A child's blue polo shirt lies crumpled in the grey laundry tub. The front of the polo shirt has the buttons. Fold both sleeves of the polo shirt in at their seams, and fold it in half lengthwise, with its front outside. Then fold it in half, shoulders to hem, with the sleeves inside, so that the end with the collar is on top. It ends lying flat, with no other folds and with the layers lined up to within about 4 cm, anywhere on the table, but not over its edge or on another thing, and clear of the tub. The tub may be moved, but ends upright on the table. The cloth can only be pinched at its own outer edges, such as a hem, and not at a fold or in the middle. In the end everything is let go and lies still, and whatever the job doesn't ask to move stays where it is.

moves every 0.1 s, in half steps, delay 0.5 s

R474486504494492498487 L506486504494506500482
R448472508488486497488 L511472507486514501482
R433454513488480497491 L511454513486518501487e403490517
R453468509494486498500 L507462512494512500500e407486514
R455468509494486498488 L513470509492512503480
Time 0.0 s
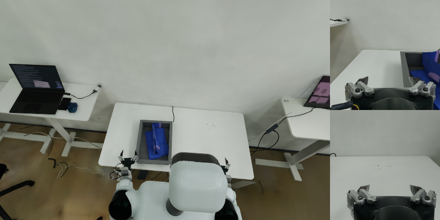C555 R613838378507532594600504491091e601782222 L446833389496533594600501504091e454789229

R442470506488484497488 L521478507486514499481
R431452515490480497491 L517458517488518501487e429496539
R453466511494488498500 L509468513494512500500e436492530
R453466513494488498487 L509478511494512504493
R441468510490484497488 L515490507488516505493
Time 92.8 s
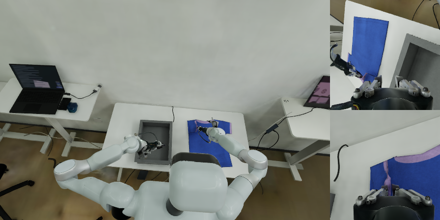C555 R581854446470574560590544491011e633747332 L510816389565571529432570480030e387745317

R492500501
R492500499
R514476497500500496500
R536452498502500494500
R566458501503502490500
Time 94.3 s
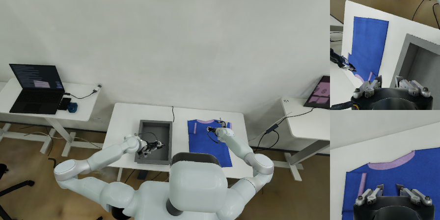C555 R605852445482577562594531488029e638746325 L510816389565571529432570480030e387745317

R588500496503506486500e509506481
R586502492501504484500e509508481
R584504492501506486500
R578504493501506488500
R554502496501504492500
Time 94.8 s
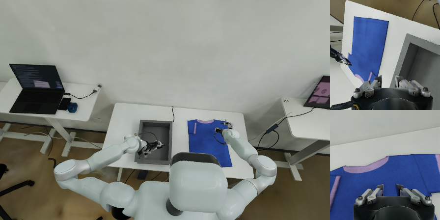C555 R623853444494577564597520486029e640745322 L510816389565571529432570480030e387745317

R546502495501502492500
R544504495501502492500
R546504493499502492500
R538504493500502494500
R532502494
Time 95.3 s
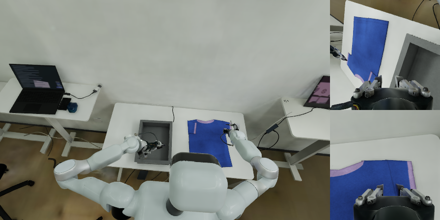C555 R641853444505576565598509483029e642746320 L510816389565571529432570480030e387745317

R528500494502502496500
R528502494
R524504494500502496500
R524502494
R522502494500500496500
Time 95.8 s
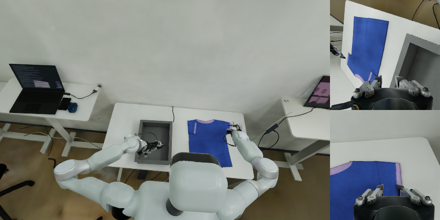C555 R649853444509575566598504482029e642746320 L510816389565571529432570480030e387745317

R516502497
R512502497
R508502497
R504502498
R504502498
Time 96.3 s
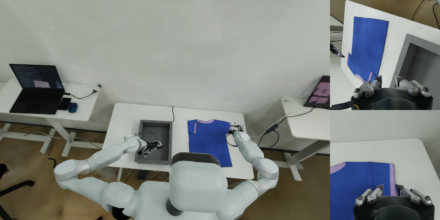C555 R653853443511574566598502481029e642746319 L510816389565571529432570480030e387745317

R504500498
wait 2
R507514508
R511524513500498500500
R507530516
R503524514500498498500
R501518512
R499516508500498500500
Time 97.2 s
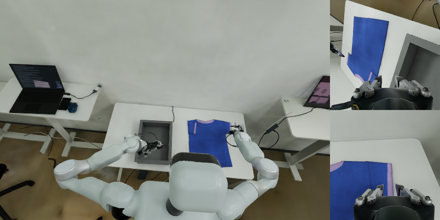C555 R656854444512574566598501481029e641747320 L510816389565571529432570480031e387745317

R499516508
R501516508500498500500
R499514510
R498510506
R496506504500498500470
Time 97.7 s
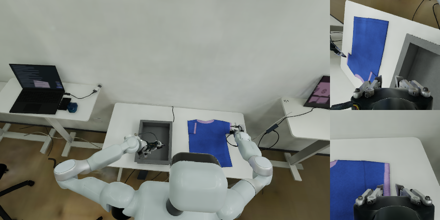C555 R658859446512574567599500483029e638750324 L510816389565571529432570480031e387745317

R496506502500498500470
R498504500500500500481
R494502500500500500489
R494500500500500500489
R494500500500498502489
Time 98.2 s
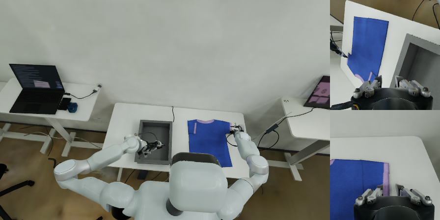C555 R658862448511574567599500484024e635752326 L510816389565571529432570480031e387745317

hold
hold
hold
hold
hold
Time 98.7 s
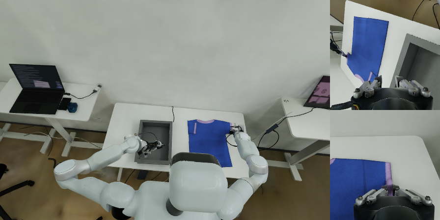C555 R658862448511574567599500485011e635752326 L510816389565571529432570480031e387745317

R486460501505498490490
R472422500513496479490
R442408502514488477490
R432420499512486475490
R422448499508484475490
R416470500504484478490
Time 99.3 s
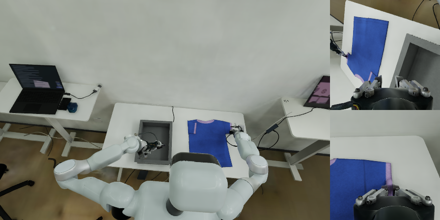C555 R658861448512573567599498485011e635752326 L510816389565571529432570480031e387745317

R430486501503486484490e498508498
R430508503499486484490e489520509
R430530501495488482490
R424536501493488484490
R436548502491488487490
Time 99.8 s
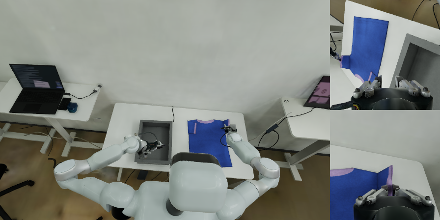C555 R644844448522562576596474493011e642744320 L510816389565571529432570480031e387745317

R450562503489490485490
R460566501487494485490
R470538500493496492519
R484512503498498500519e492514501
R498506498498500500516
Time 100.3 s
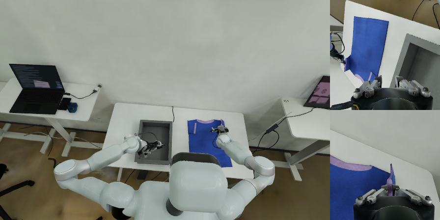C555 R631848448523561576592461503011e639747323 L510816389565571529432570480031e387745317

R500500500500500500505
hold
hold
hold
R507476491498502506500
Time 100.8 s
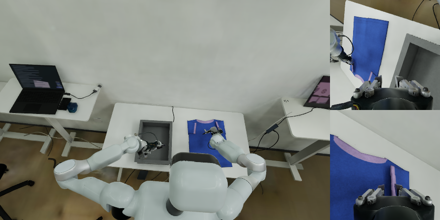C555 R624857448525564573588454510027e633752329 L510816389565571529432570480031e387745317

R515454483495504510500
R534458474491508519500
R544480463488510525500
R555496452486512527500
R555498452486512527500
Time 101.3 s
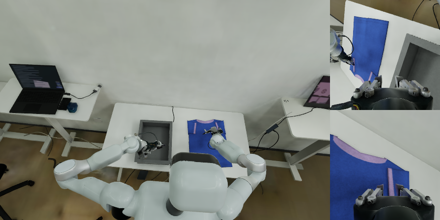C555 R625857448525564573589455510029e634752328 L510816389565571529432570480031e387745317

R536494475493506515500
R535494480495506512500
R526498474491506519500
R540496473491508517500
R531494488497506508500
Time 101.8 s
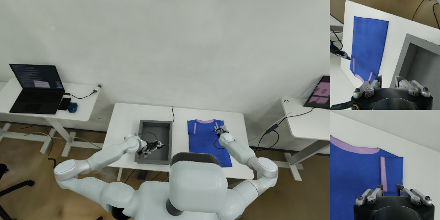C555 R632853438515576563597475507029e642745320 L510816389565571529432570480031e387745317

R521496490496504506500
R515498487495504508500
R521496489496504506500
R517496491496504506500
R513498491496504506500
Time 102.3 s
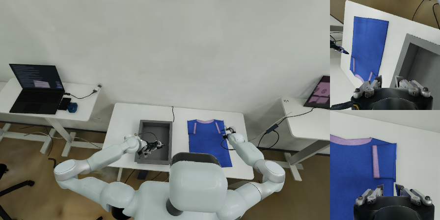C555 R639854431507582557599489503029e646742314 L510816389565571529432570480031e387745317

R516496493498502506500
R516498493498502506500e502484504
R518498493496504504500e502482506
R512496497
R504496502
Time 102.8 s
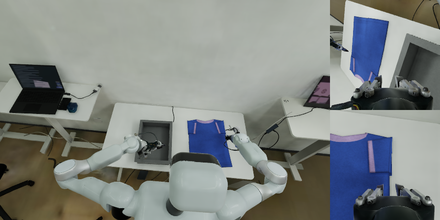C555 R642854427503585553600496501029e647740313 L510816389565571529432570480031e387745317

hold
hold
R496514504500498500500
R492524507
R488530505498496498500
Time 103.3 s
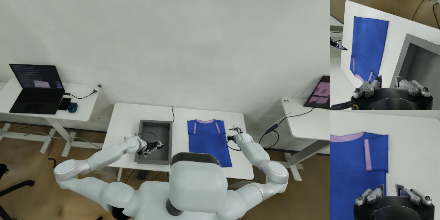C555 R644854426501586551600500499029e647738313 L510816389565571529432570480031e387745317

R486526503
R490520505
R490518503
R492518503500496500500
R492518503
R494516502e491498517
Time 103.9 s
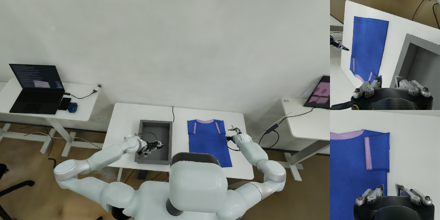C555 R644858426500586551600500500029e646740315 L510816389565571529432570480031e387745317

R492512503500498500470e493494515
R496504502500498500470
R500500504500500500481
R498500502500500500489
R498500502500500500489
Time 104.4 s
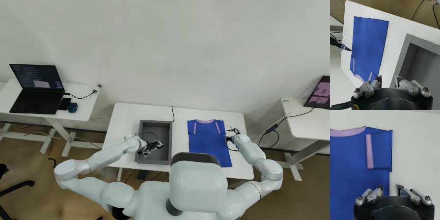C555 R643861427499586551600500502029e645742317 L510816389565571529432570480031e387745317

R496500502500500500489
R496500502
hold
hold
hold
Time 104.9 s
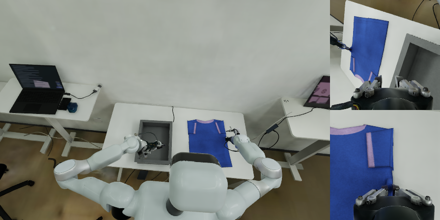C555 R642863427499586551600500502011e644741318 L510816389565571529432570480031e387745317

R488454499
R476410500
R464382506
R460382507504500500490
R442394504504498494490
R426402505503498490490
R406418503503498488490
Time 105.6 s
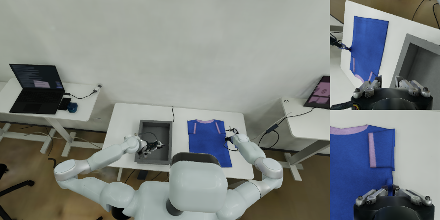C555 R640858426500587549600499502011e645739317 L510816389565571529432570480031e387745317

R400428503503498488490
R400452501501496490490
R408466504501496492490e479478544
R416476502501498492490e475476548
R446482504501496492490
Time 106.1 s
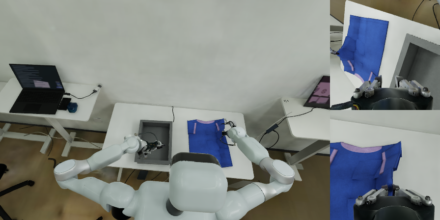C555 R628834426506586550600493501011e649730313 L510816389565571529432570480031e387745317

R442494502502496494490
R438502498501500492490
R412506496499496490490e458494559
R412514496499496490490e452494563
R418516500499496490490
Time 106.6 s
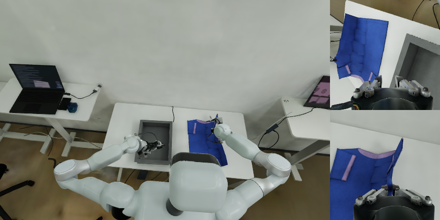C555 R606824426514585551599483502011e644726322 L510816389565571529432570480031e387745317

R420522498499498490490
R446518500500498494490
R450530497500498494490
R454540499501500490490
R433552493499498490490
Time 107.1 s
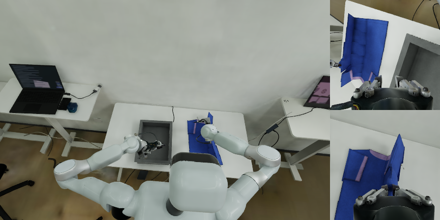C555 R591825426522583551597474501011e636727333 L510816389565571529432570480031e387745317

R456534495498498494490
R462538497498498494490e456514529
R464548500499500492490e444524534
R450562495499498490490
R456568495499500492490
